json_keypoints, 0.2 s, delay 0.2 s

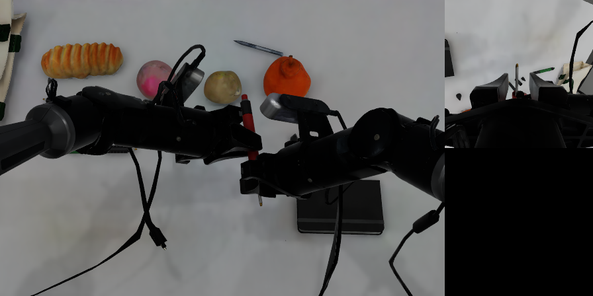R 261 -26 188, 11 57 -82, -15 82 55, 31. L 323 -13 187, 11 -82 -56, -3 56 -83, 14. Camera -1 6 841, 44 2 -90, 0 -100 -3
{"right": {"points": [247.5, -93.6, 286.3, 264.7, -46.8, 174.1, 257.1, -4.7, 202.2]}, "left": {"points": [309.5, 86.1, 253.8, 322.5, -3.2, 172.8, 323.6, -22.3, 201.4]}}

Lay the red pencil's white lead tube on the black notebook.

{"right": {"points": [249.4, -92.4, 280.3, 266.1, -45.2, 168.6, 259.3, -5.3, 194.9]}, "left": {"points": [309.7, 86.0, 254.1, 323.0, -7.3, 179.1, 323.6, -18.4, 195.7]}}
